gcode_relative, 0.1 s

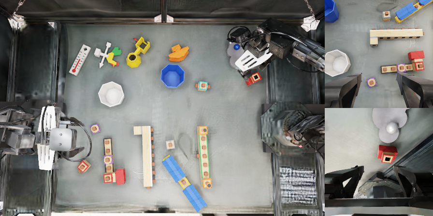R 195 -322 93, -31 -21 -93, 57 -82 0, 60. L -29 235 240, -2 -51 -86, -100 -1 3, 55. Camera -8 10 864, 10 -1 -100, 1 -100 1

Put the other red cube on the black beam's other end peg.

T1 G91 G1 X7.1 Y-3.4 Z-6.5 A-1.2 B1.6 C-1.8 S61.0
T2 G91 G1 X5.8 Y0.6 Z5.4 A-0.7 B-0.5 C0.1 S55.2
